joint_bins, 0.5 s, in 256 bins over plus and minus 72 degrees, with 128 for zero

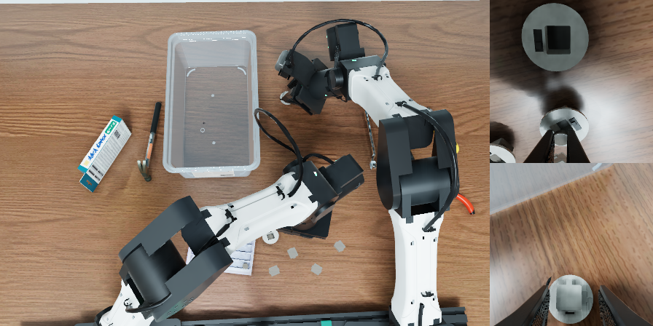R joints 10 139 102 -29 -34 -50, 516 -65 23, 24 61 -76, 92 -38 -1, 33. L joints -59 121 84 -53 2 -43, 215 -75 33, -1 -2 -100, -22 -97 3, 10. Camera 24 4 926, 34 3 -94, 0 -100 -3

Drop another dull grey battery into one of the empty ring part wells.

128 128 128 128 128 128 26 128 126 129 128 128 128 63
